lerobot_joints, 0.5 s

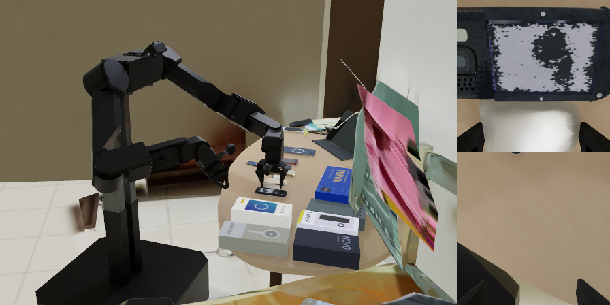R joints -33 43 52 -109 -51 -6 65, 409 -141 83, 35 36 -87, 71 -70 0, 62. L joints 59 -6 -61 41 36 -57 -69, 537 53 13, 2 -6 -100, -100 -4 -2, 68. Camera 1001 -1659 790, -33 88 -34, 94 35 0
{"right_j1.pos": -32.7, "right_j2.pos": 42.7, "right_j3.pos": 51.9, "right_j4.pos": -109.1, "right_j5.pos": -50.9, "right_j6.pos": -5.5, "right_j7.pos": 65.5, "right_grip.pos": 62, "left_j1.pos": 58.7, "left_j2.pos": -6.3, "left_j3.pos": -60.7, "left_j4.pos": 41.1, "left_j5.pos": 36.1, "left_j6.pos": -57.2, "left_j7.pos": -69.2, "left_grip.pos": 68}

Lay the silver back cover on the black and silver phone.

{"right_j1.pos": -32.7, "right_j2.pos": 42.7, "right_j3.pos": 51.9, "right_j4.pos": -109.1, "right_j5.pos": -50.9, "right_j6.pos": -5.5, "right_j7.pos": 65.5, "right_grip.pos": 62, "left_j1.pos": 59.5, "left_j2.pos": -6.6, "left_j3.pos": -59.3, "left_j4.pos": 45.1, "left_j5.pos": 42.0, "left_j6.pos": -55.7, "left_j7.pos": -77.0, "left_grip.pos": 62}
